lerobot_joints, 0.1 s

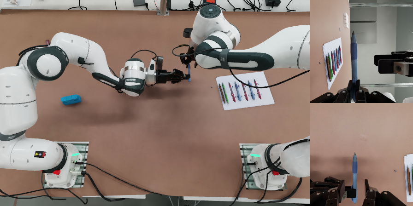R joints 19 15 23 -113 -8 126 46, 451 -134 194, -1 -1 -100, -1 -100 1, 40. L joints -3 59 -47 -104 -108 135 81, 410 -123 144, -1 -100 0, 0 0 100, 10. Camera -38 56 1038, 32 0 -95, 0 -100 0
{"right_j1.pos": 19.0, "right_j2.pos": 15.2, "right_j3.pos": 23.1, "right_j4.pos": -113.0, "right_j5.pos": -7.8, "right_j6.pos": 126.3, "right_j7.pos": 46.5, "right_grip.pos": 45, "left_j1.pos": -2.9, "left_j2.pos": 58.7, "left_j3.pos": -46.7, "left_j4.pos": -104.4, "left_j5.pos": -107.9, "left_j6.pos": 135.5, "left_j7.pos": 81.5, "left_grip.pos": 11}

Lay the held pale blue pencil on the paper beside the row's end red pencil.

{"right_j1.pos": 19.1, "right_j2.pos": 15.9, "right_j3.pos": 23.0, "right_j4.pos": -113.2, "right_j5.pos": -8.2, "right_j6.pos": 127.3, "right_j7.pos": 46.6, "right_grip.pos": 45, "left_j1.pos": -2.9, "left_j2.pos": 58.7, "left_j3.pos": -46.7, "left_j4.pos": -104.4, "left_j5.pos": -107.9, "left_j6.pos": 135.5, "left_j7.pos": 81.5, "left_grip.pos": 0}
